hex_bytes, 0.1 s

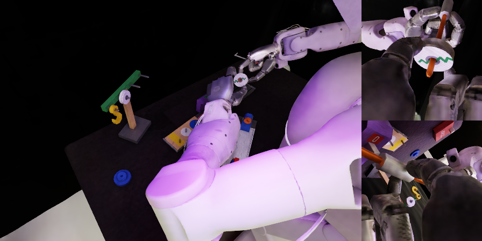R 261 508 665, -37 77 -52, 80 -1 -60, 14, tips -52 -84 193, -47 -103 193, -28 -77 100, -9 -79 93, 10 -87 83. L 203 464 591, 60 42 68, -54 -42 73, 43, tips -53 71 198, -54 127 200, -23 75 103, -3 77 97, 16 85 87. Camera 703, 0 75 66, 100 1 0

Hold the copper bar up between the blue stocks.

800800800800800800FFF800800800800800800800800800800800800800800800804800813800800800FFF800800800800800800800800800800800800800800800
